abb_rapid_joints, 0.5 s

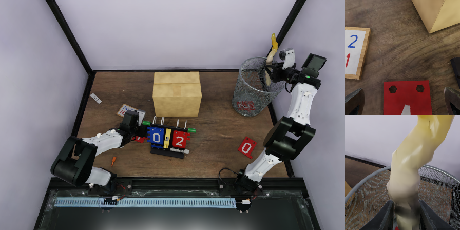R joints -31 102 98 -32 -48 -26, 471 -436 322, 84 36 -40, 37 -93 -5, 25. L joints -25 82 29 3 -2 -3, 315 183 48, 62 -22 -75, -33 -94 0, 81. Camera -172 3 959, 52 1 -86, 0 -100 -1
T_ROB_R: MoveAbsJ [-30.8,101.7,97.9,-32.0,-48.0,-25.6], vmax, fine, tool0;
T_ROB_R: g_MoveTo 24.8;
T_ROB_L: MoveAbsJ [-24.7,82.0,29.4,3.5,-2.4,-3.0], vmax, fine, tool0;
T_ROB_L: g_MoveTo 80.8;

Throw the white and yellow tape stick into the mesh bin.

T_ROB_R: MoveAbsJ [-30.8,99.7,91.5,-22.1,-50.3,-24.2], vmax, fine, tool0;
T_ROB_R: g_MoveTo 0.0;
T_ROB_L: g_MoveTo 81.7;
